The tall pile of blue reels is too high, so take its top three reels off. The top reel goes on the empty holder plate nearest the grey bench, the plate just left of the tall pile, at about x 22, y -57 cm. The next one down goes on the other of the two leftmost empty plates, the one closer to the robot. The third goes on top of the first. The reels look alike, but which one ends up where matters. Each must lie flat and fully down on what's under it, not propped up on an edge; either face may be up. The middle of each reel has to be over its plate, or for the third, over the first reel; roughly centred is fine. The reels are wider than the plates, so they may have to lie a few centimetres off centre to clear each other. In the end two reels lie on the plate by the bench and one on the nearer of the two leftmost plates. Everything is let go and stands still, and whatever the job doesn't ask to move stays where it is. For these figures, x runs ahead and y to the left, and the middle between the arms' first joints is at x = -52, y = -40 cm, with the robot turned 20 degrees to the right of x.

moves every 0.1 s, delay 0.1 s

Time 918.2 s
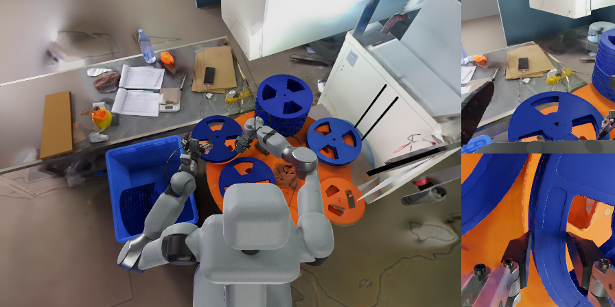C562 R506855446475596516421471554035e576749369 L463770425518528594598495482100e402785284

R501503499
R501503498
R501502498
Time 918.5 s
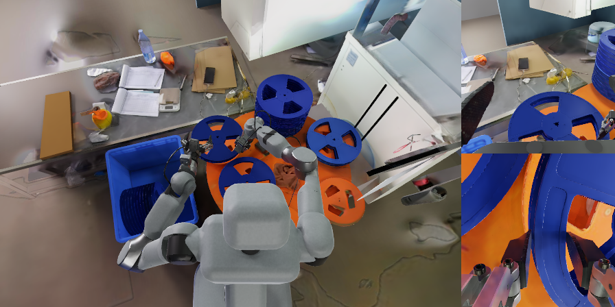C562 R506856446476596516421471553035e576749369 L463770425518528594598495482100e402785284

hold
hold
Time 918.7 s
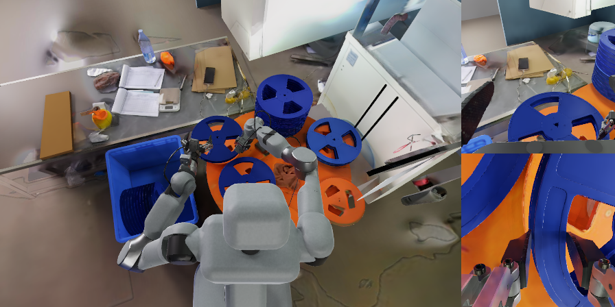C562 R506856445476596516420471553035e576749369 L463770425518528594598495482100e402785284

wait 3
R501501500500500499514
R501501500500500499511
